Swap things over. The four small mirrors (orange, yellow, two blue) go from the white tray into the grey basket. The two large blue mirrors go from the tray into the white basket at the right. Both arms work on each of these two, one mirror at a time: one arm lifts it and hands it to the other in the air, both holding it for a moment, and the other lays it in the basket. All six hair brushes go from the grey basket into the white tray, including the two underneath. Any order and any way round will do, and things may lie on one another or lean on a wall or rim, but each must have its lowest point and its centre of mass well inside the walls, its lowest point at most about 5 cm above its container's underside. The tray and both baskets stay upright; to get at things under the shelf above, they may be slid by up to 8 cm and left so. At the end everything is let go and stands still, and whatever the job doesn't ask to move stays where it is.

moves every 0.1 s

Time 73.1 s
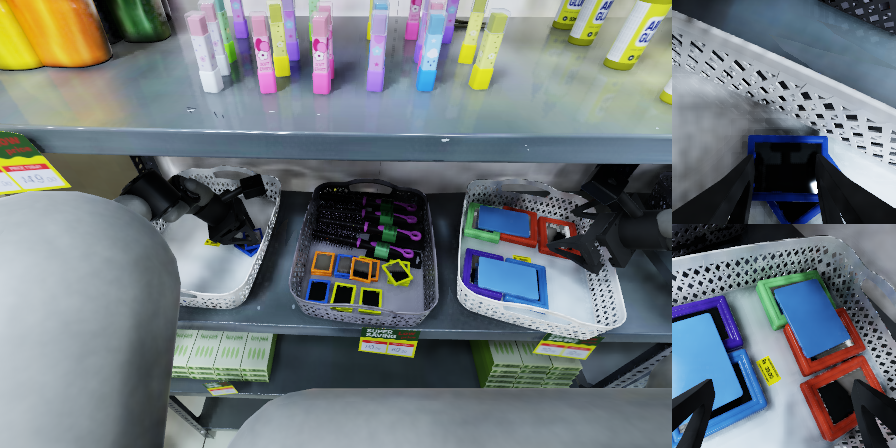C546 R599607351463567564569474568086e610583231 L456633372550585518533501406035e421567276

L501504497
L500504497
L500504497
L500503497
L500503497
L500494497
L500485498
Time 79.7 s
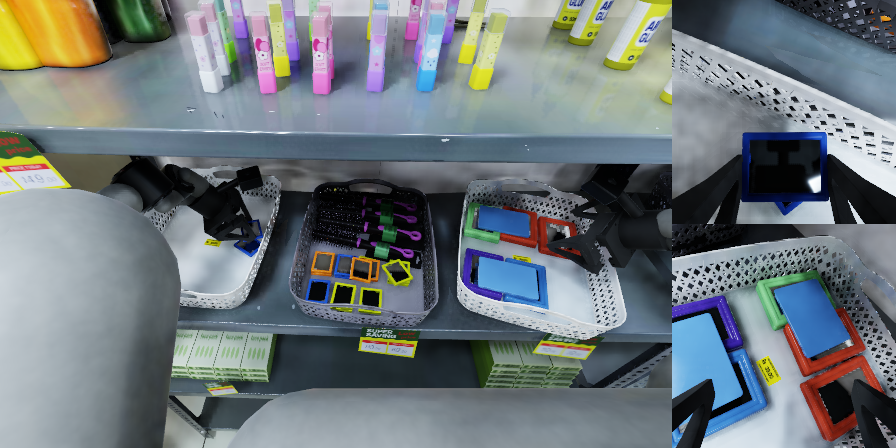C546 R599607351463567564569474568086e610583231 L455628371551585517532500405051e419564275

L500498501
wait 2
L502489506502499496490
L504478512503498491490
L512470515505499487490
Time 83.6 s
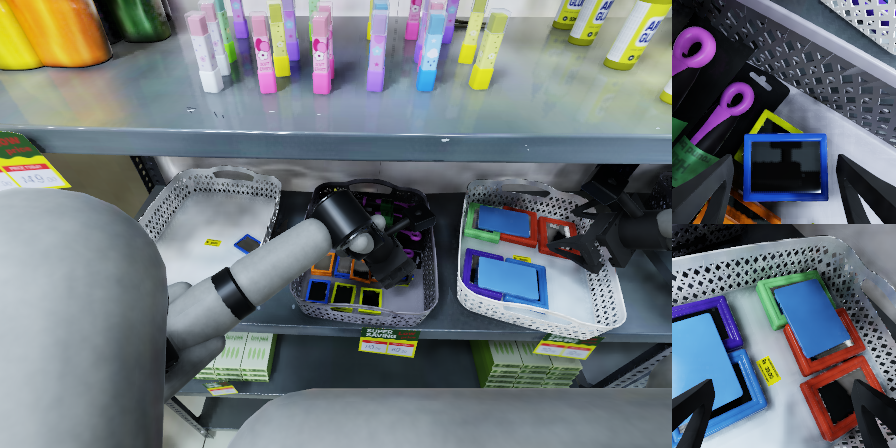C546 R599607351463567564569474568086e610583231 L531631348550584519539498408065e445585284

L484469507502498499500
L470467517503495498500
L446476522502492499500
L437481520501491498500
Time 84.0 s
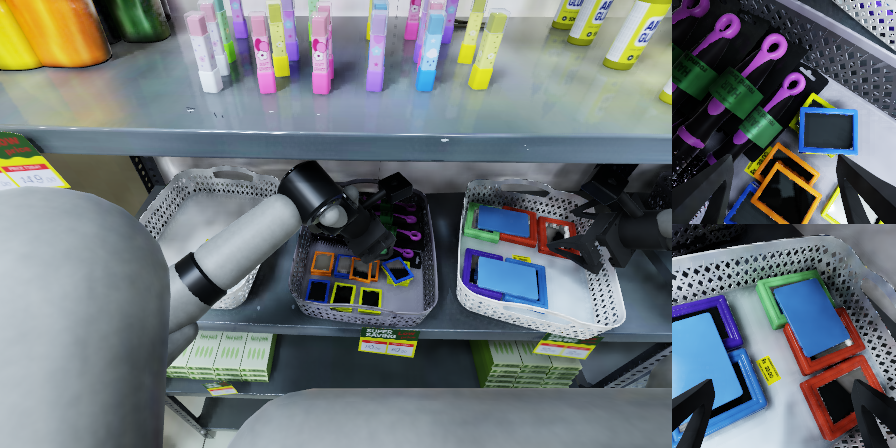C546 R599607351463567564569474568086e610583231 L517618356551581529546502411065e438581283

L431487521501490497500
L432493517500491497500
L432497514500491497500e469486476
L432496513501490497500e472485477
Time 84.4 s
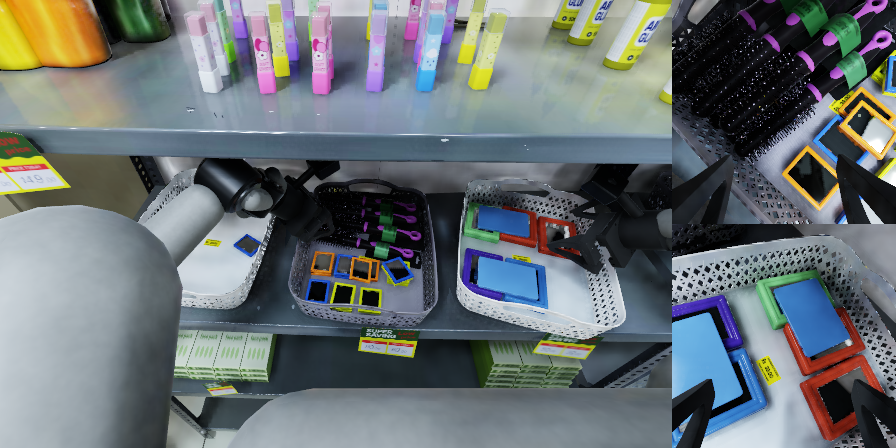C546 R599607351463567564569474568086e610583231 L490614365550578538558502419065e426577274

L429497512500489499500
L426500512500488500500
L435504507499489499500
L443507503497489499500
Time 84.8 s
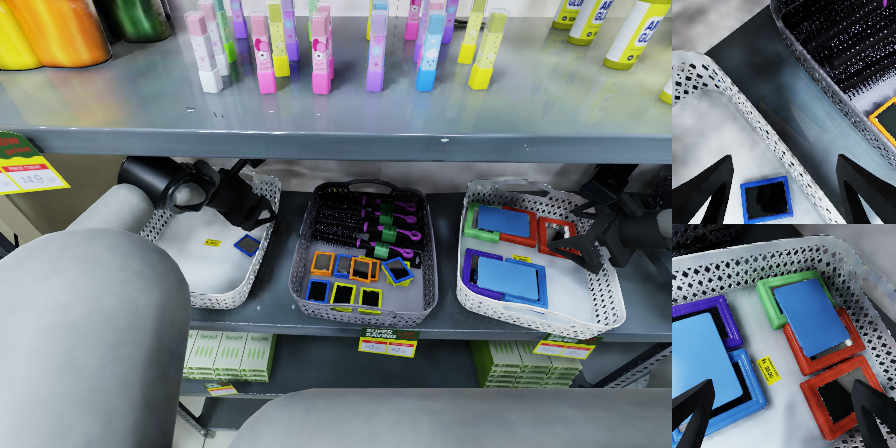C546 R599607351463567564569474568086e610583231 L462613371542577548572504431065e419575266

L461518498496491499500
L475526495497492499500
L488532493498493499500
L494536492497493500500
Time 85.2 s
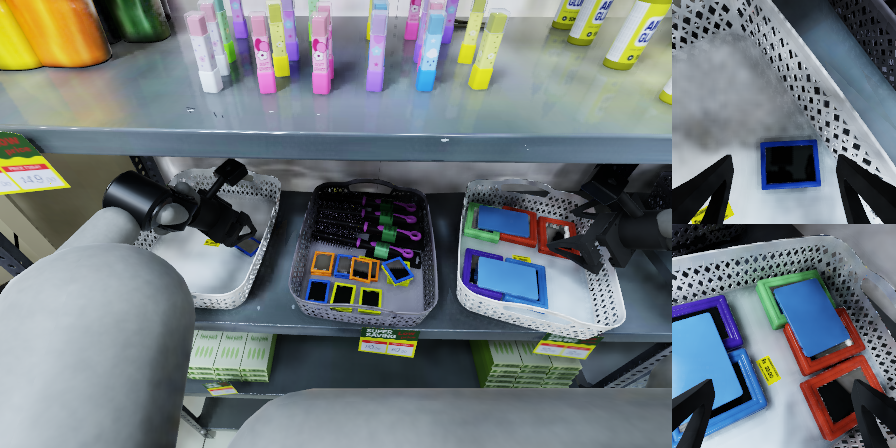C546 R599607351463567564569474568086e610583231 L452624369537579549579500439065e419577262

L498520496499496500500
L501504499
L501497501
L500496501
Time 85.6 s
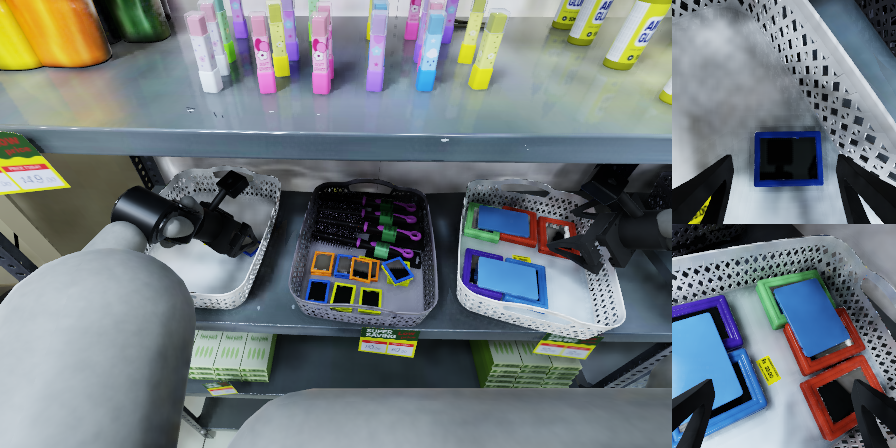C546 R599607351463567564569474568086e610583231 L452629368536579549581500441065e420580261

L500496501
L500496502
L500496501
L500497501
L500497501
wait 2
L501506498499499500500
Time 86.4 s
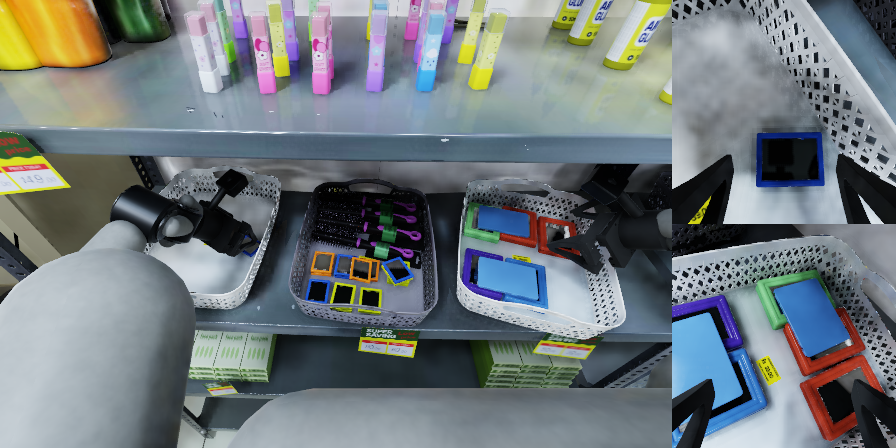C546 R599607351463567564569474568086e610583231 L452628368536579550581500441065e420580261

L501513497499498500500
L501515498
L501518497
L500516498
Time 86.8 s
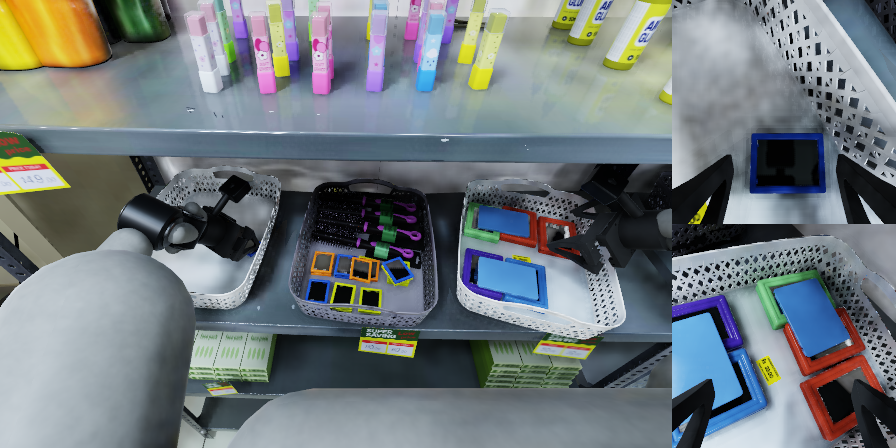C546 R599607351463567564569474568086e610583231 L452632368536579550582500442065e422582261

L499514499
L499511499
L499509498
L499505498500499500469
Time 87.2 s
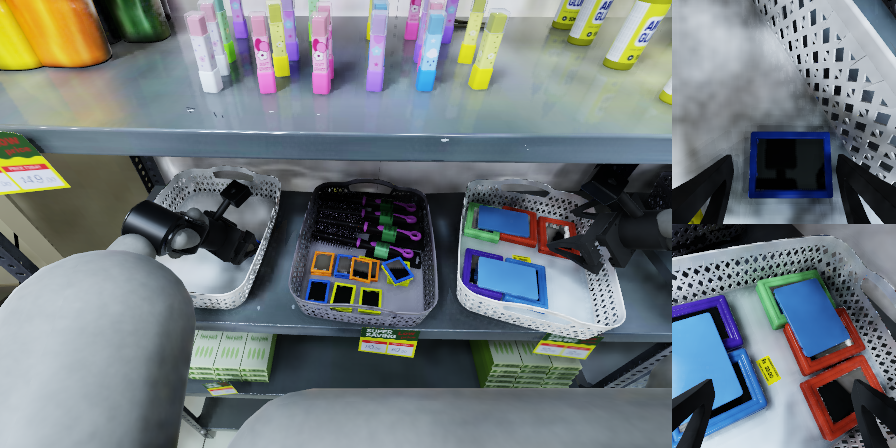C546 R599607351463567564569474568086e610583231 L452635368535579550582500442059e422583261

L500504498500499500469
L500503498499500500481
L500504497499500500484
L500503498499500500484
L500503498499500500484
L500493498
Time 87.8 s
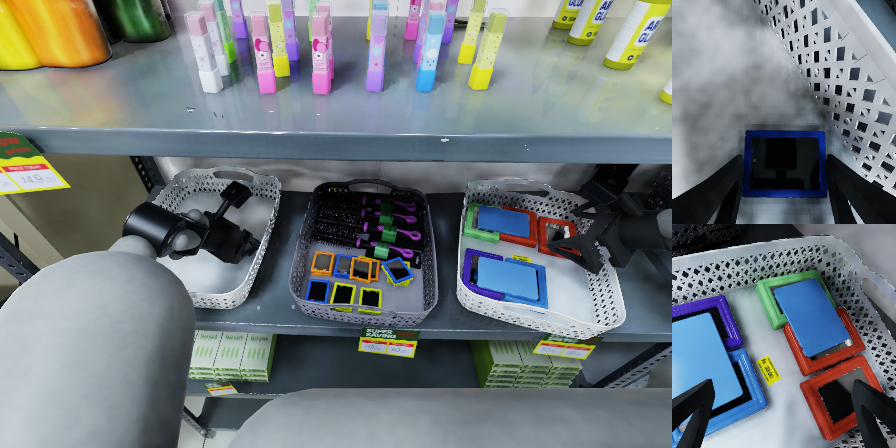C546 R599607351463567564569474568086e610583231 L452635368535579551582500443051e422583261

L500484498
L501477499
L499474501
L500483501
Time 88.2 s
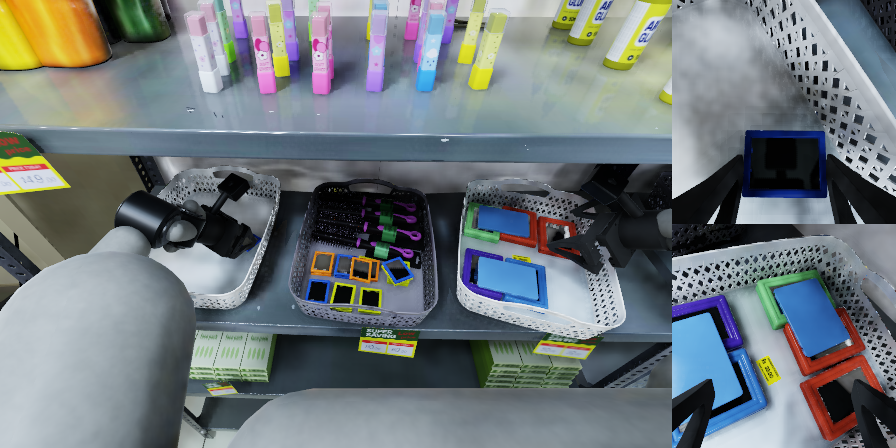C546 R599607351463567564569474568086e610583231 L452630367535579550582500443051e421582260

L500490502
L500496501
L500497500
L500497500
L500497500
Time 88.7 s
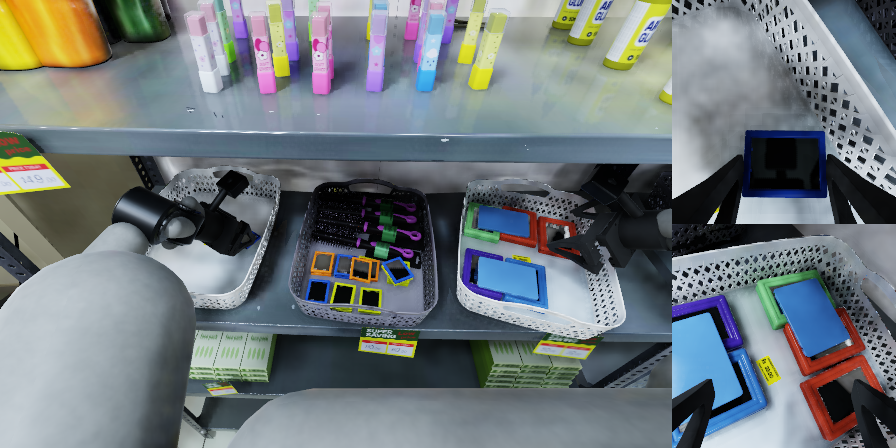C546 R599607351463567564569474568086e610583231 L452628367535579550582500443051e421581261

L500497501
L501497501
L501498500
hold
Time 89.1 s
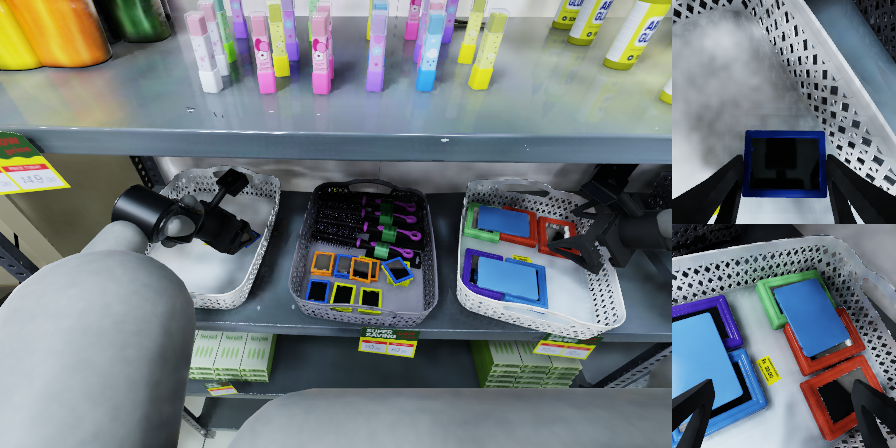C546 R599607351463567564569474568086e610583231 L452628368535579551582500443051e421581261

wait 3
L500487503502499500490
L501474506503498500490
L507466508505497500490
L512466508506497500490
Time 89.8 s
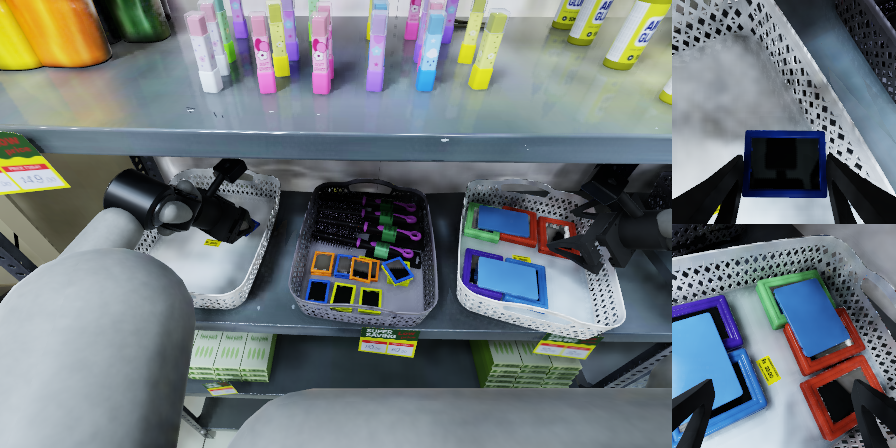C546 R599607351463567564569474568086e610583231 L454618369534577554583502445051e421581262

L527474502505499500490
L537484497504499499490
L553493489502501499490
L563499483500502499490
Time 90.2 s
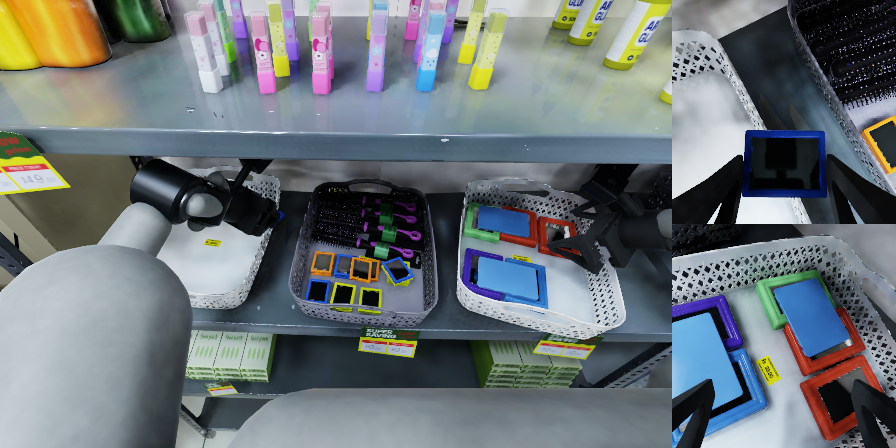C546 R599607351463567564569474568086e610583231 L470613366535575556583503444051e427586264

L566502479499503500490
L561501481500502500490e525516509
L558508480499502500490e526515508
L558516479497502500490
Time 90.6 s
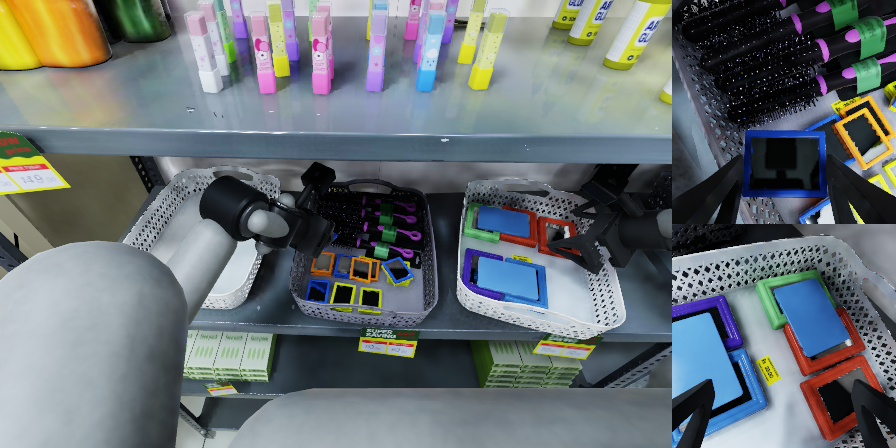C546 R599607351463567564569474568086e610583231 L492616357537577552581501441051e435593266

L550523482497501501490
L543528485496499501490
L524527491497498501490
L513521496
